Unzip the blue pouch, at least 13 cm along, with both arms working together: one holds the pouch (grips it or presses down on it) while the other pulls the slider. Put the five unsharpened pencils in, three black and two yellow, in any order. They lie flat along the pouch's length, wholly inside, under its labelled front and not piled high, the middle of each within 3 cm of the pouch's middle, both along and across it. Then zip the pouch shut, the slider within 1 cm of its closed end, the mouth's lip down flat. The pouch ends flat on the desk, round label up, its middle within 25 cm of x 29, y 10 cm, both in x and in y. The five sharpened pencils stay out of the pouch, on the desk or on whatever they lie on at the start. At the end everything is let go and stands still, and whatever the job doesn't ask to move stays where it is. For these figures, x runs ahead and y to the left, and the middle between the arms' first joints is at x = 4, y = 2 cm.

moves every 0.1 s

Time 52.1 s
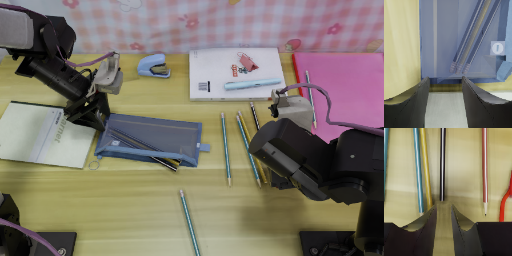C555 R543637329493570571599497513019 L454641359564576491488499401042

L490523481492500507500
L490523481492500507500
L490523481492500507500
R499499499 L490523481492500507500
L490523481492500507500
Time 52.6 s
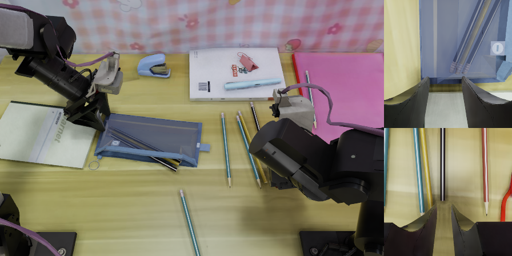C555 R543637329493570571599498512019 L454641359564576491488499401042

L490523481492500507500
L490523481492500507500
R499501505 L490523481492500507500
R498503511 L490523481492500507500
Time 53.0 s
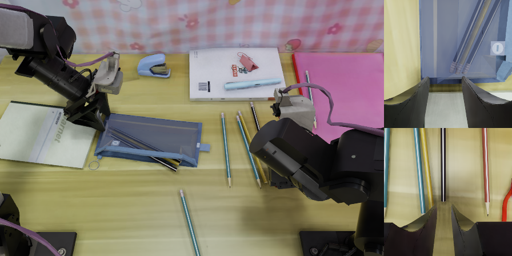C555 R542637330492570571600501510019 L454641359564576491488499401042

R498505516500500499500 L490523481492500507500
R501508516498499496500 L490523481492500507500
R502512509498498496500 L490523481492500507500
R501514503498497496500 L490523481492500507500
